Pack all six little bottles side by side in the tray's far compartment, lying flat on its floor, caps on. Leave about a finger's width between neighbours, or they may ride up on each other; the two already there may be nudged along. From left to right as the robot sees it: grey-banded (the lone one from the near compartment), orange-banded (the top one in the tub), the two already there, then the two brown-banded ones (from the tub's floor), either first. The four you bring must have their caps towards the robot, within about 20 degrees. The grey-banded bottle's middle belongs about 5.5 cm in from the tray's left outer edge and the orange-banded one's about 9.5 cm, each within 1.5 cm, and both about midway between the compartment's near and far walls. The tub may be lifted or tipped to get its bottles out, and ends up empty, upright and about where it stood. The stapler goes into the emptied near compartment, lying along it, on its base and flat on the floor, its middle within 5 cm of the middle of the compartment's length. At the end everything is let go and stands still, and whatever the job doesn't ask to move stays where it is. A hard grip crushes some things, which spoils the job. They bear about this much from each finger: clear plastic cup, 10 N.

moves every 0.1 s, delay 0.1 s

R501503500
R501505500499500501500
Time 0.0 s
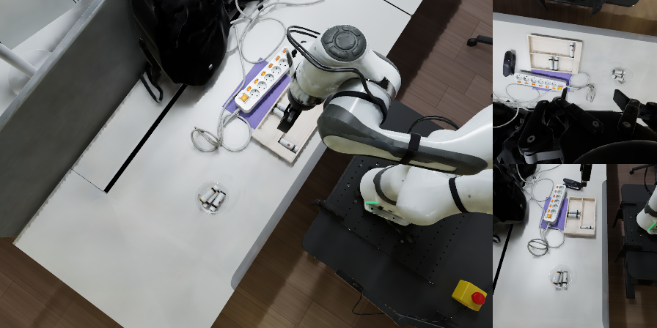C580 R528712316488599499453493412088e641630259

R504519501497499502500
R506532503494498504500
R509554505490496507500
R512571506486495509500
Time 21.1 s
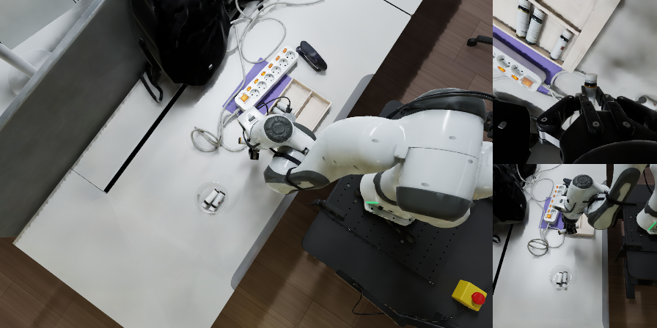C580 R506783316481597514485511402023e580634274

R553489564496536514490
R544501555497530510490
R537514548498525506490
R528529536498518502490e491517553
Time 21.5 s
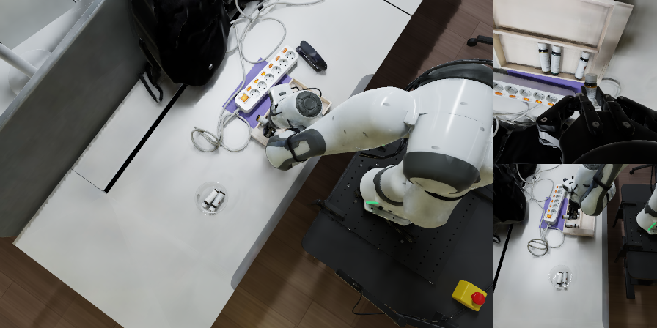C580 R520783332476596514453502412023e584634286

R519543527497513498490e478526553
R509543518497507497490
R499537512499503497490
R494522509
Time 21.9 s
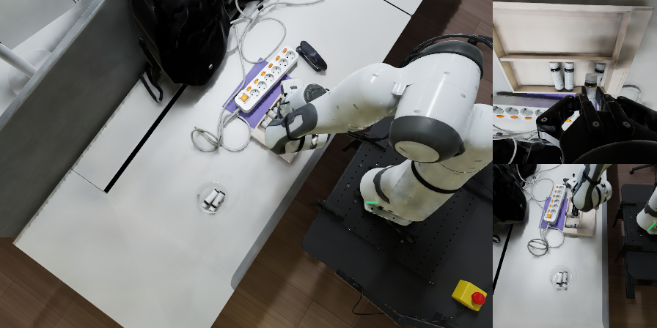C580 R527793338480597512442498418023e581638297

R494509508
R496500508
R497495509503500501490
R498494509503500501490
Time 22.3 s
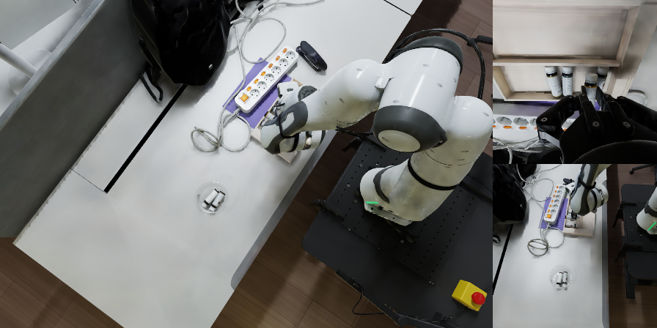C580 R526799338481598511442498419023e577642302

R499494509503500500490
R500495507
R501496505
R501497502
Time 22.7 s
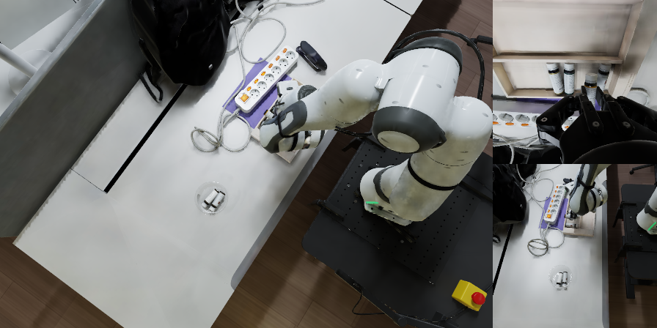C580 R526798340481597513441499419023e577642302

R501497501
R501497500
R501497500
R501498499
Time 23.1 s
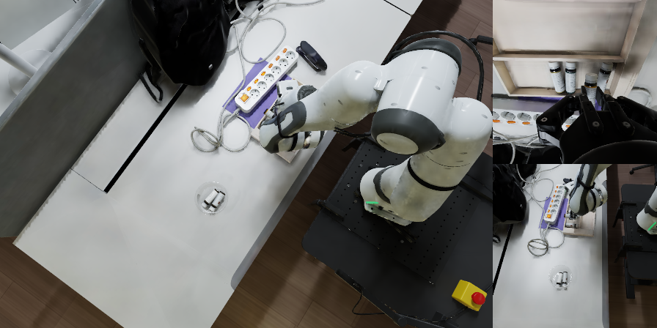C580 R526798341481597514442500419023e576642301

R501499499
R501500498
R502500498
R502500498
R502500498
R501500498
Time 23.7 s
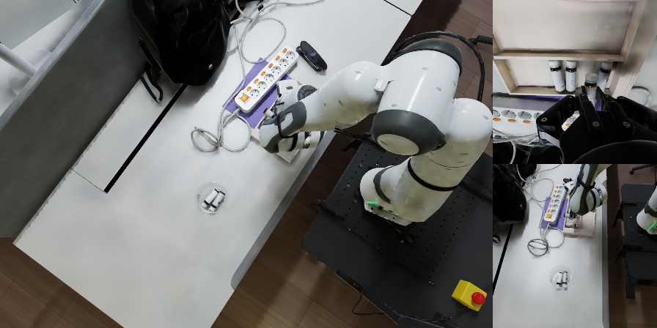C580 R526797341481597514442501419023e576642300

hold
hold
hold
hold
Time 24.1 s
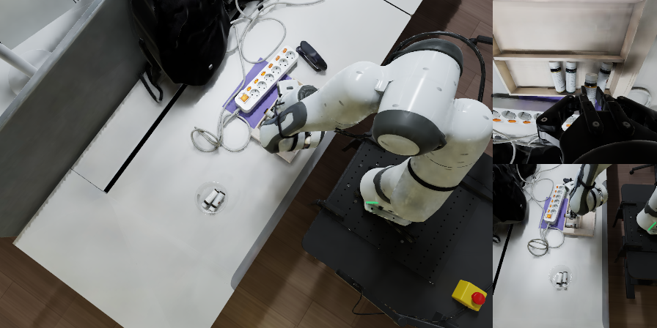C580 R526797341481597514442500419023e576641300

hold
hold
R502504499500502500490
R503508499499504500490
R503511499499504499490
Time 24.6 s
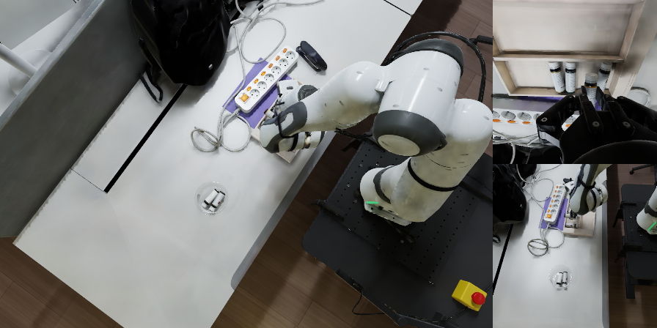C580 R526797340481597514442500419023e576641300

R501514500499504499490
R500517499499503498490
R501520499498502498490
R501521499498502498490
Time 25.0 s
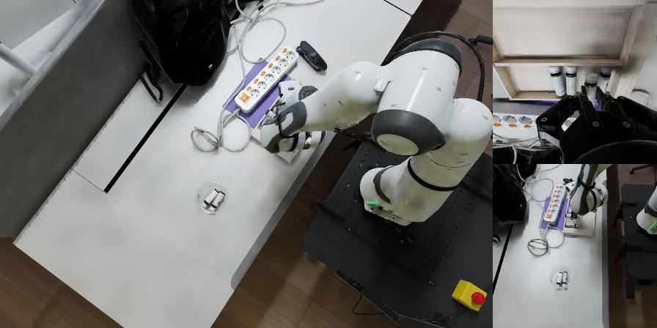C580 R527798340482598513440500420023e576642300

R500522499498502498490
R498521501499502498490
R497520502499502498490
R495517503499502499514
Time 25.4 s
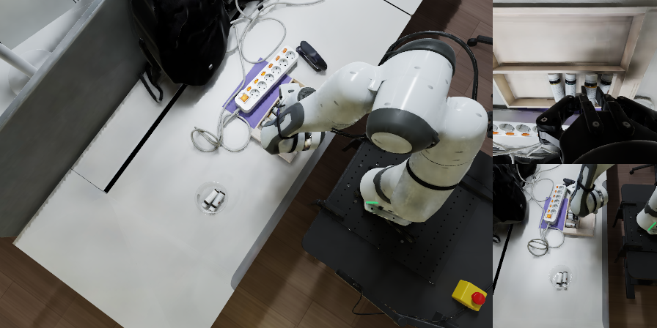C580 R529802338485598511440500420023e574643302

R495515503499502499507
R495512502499502499507
R496511503
R495510502
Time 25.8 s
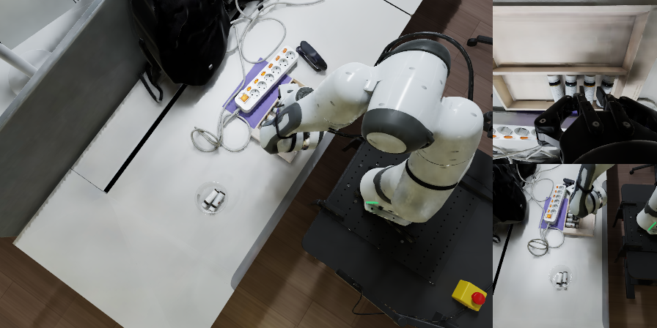C580 R529804338486598511440500420030e573645302

R495510502
R496509502
R498507502
R499504502
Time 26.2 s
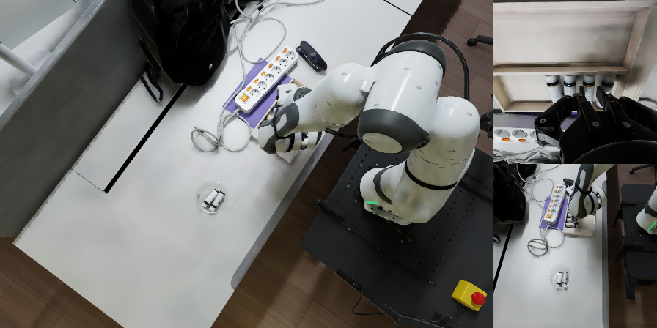C580 R528805338486598510439500421030e571646302

R500501502
hold
hold
R500498500
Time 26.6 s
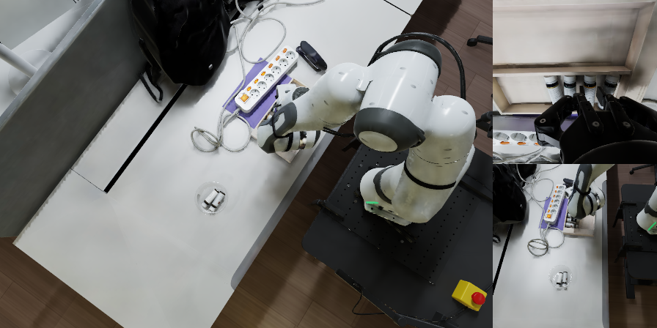C580 R528807339486599510439499421030e570647303

R500498500
R500498500
R501498501
R501498501
R501498500
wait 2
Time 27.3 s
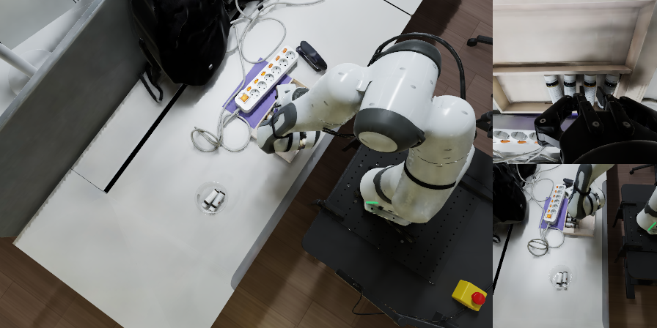C580 R528806339486598511439500421030e570647303

hold
R501493499501500501500
R501487499501500502500
R501472498503500504500
R501457497503500506500
R498447493504503507500
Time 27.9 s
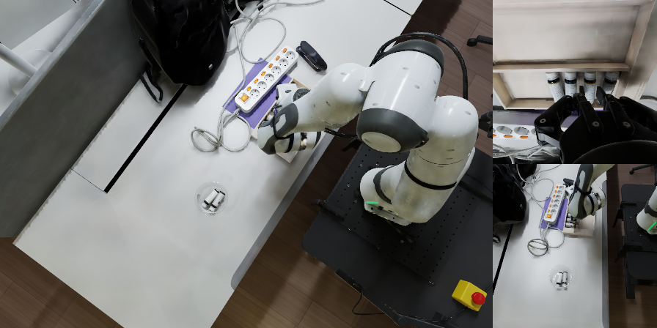C580 R527803340485598513439501421030e572645301

R496441488504506507500
R486451471502514503500
R476464453499520499500
R461479431494531495500e492498377
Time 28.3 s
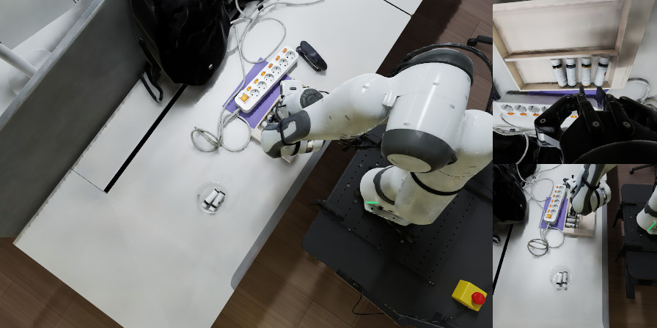C580 R525790339480596520434502425030e578638291

R449488417492541492500e486512368
R452490427493539491500e487514381
R438488416493549489493e486524374
R423486407493557487493e485534373
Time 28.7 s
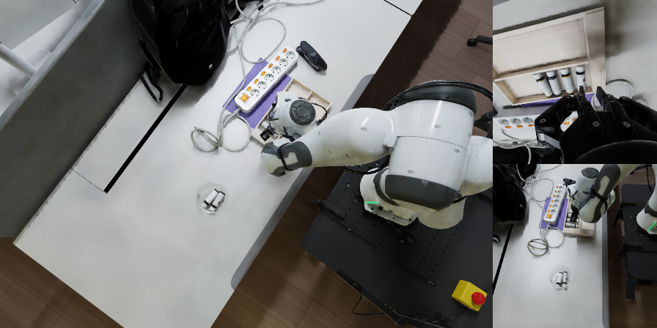C580 R521790326485598514424498435029e576637275

R410483398493564486494e482541380
R402482391493569485500e478548391
R398483388492571485500e475551407
R399486386491572485500e471553424
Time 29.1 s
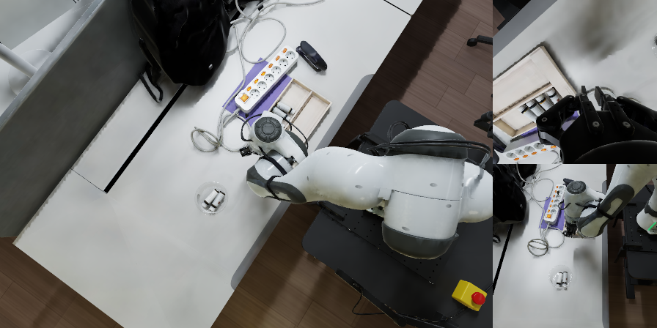C580 R507789305497600505405498469023e573640256

R405491390490569487500e469552441
R413496396489565489500e468549456
R428502414489553492500e471543469
R444508434491541494500
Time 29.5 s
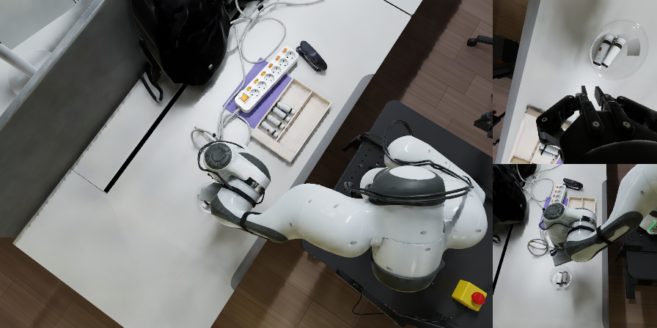C580 R487784280504600495402505520023e570648243

R466512462494525495500
R481513482496514496500
R490511493496507497500
R494508496496504498500
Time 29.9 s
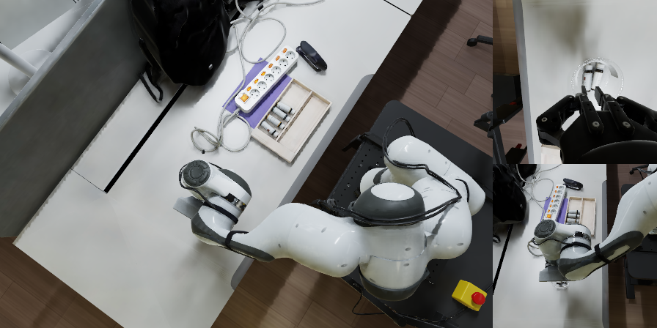C580 R473785264504599488415509552023e565655237

R495506496496502498500
R496505495496501498500
R496505494496500498500
R497506494496500498500
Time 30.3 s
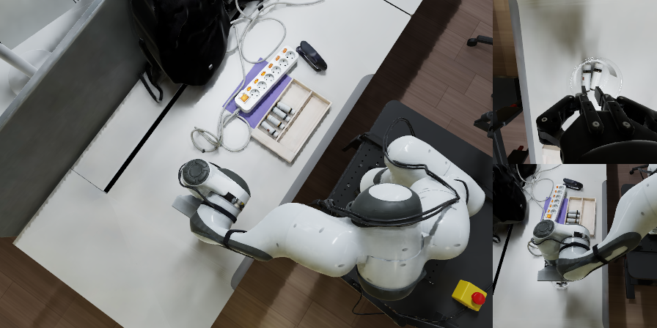C580 R473785265504599488416510554023e565656237

R497505496497500498500
R497504498
R498503499
hold
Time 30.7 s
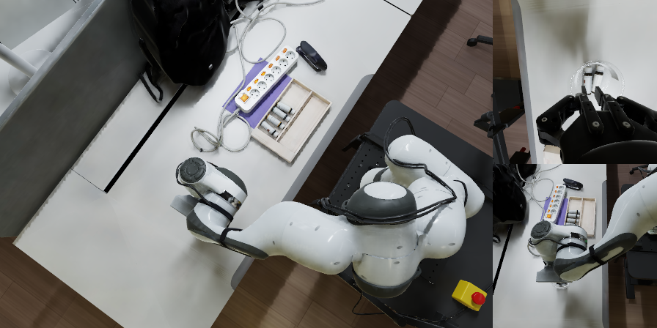C580 R472786263505599485417513554023e563657238

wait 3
R501498500
R501498500
R501498500
R501498500
R501498500
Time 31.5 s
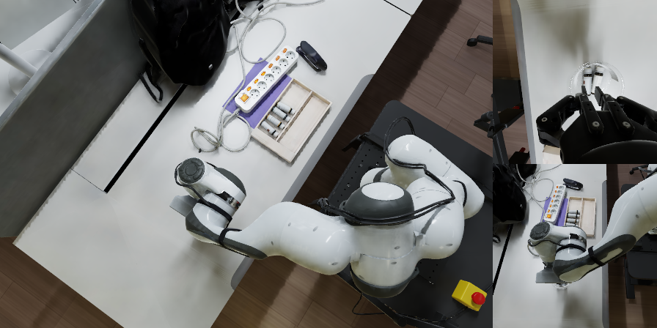C580 R472787263506599485417513554023e562658238

R501498500
R501505498
R501512495500500499500
R501523495500500497500
R501534497501500496500
R499539500501500495500
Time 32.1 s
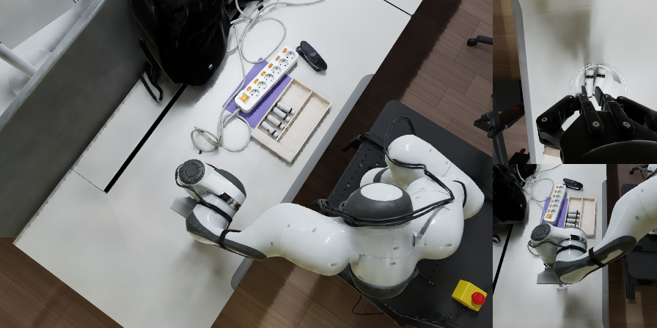C580 R472789261507598484417514553023e562659237

R497541503501500495500
R496535504501500496500
R495528503501500497500
R495521502
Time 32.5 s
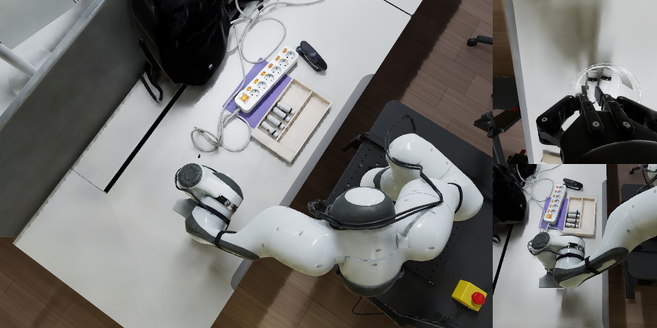C580 R473798261511598485417517553023e558665236

R495515500
R496512500500500498500
R497511500
R497511501
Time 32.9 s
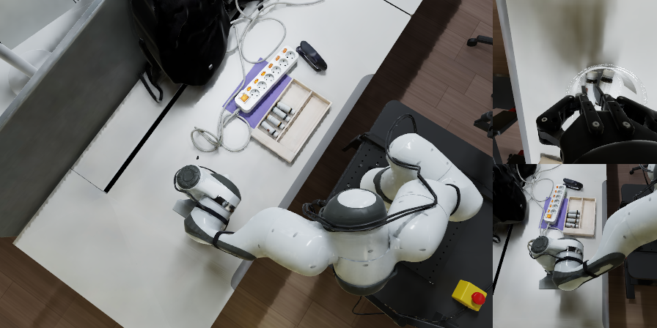C580 R473802262512598485417518553023e556669236

R497512501
R498512501
R498511500
R498509500
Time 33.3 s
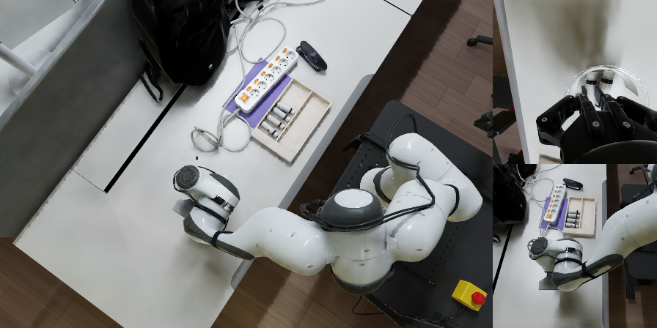C580 R473804262513598485417519553023e555670236

R498508500
R498507500
R498507500
R499507501
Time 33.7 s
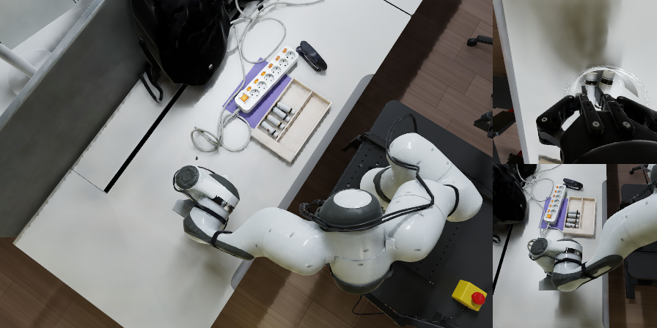C580 R472805262513598485417519553023e554671236

R499505501
R499503501
hold
hold
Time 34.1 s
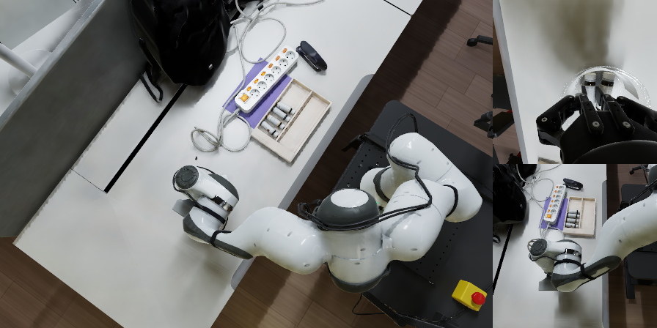C580 R472806262514598485418520553023e554672236

hold
R500500500501500499478
R500501500500500499478
R500501500500501499478
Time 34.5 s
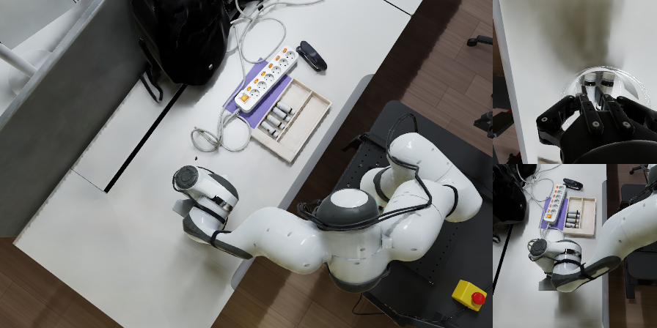C580 R472806262513598485417519553022e554672236

hold
hold
hold
hold
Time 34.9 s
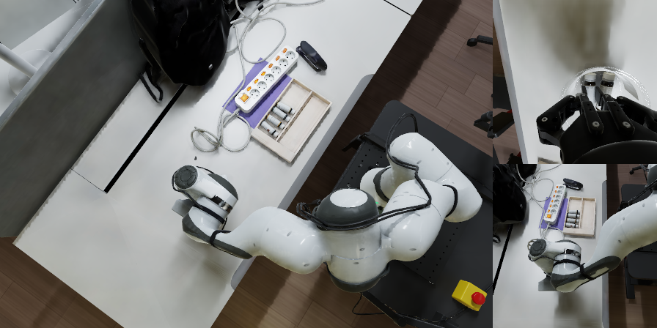C580 R472806262514598485418520553022e553672236

hold
R505496501
R508491501501500501490
R508474503500500503490
R507457504500500506490
R505440505500500508490
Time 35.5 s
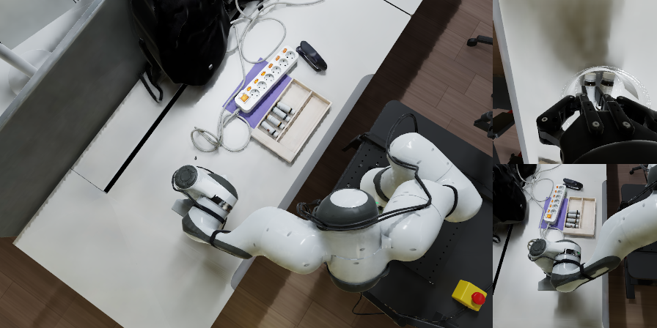C580 R472805262514598485418520554022e554671236

R502427504499499510490
R503428503499498510490
R505434503498498510490
R510454504499498507490e529456517
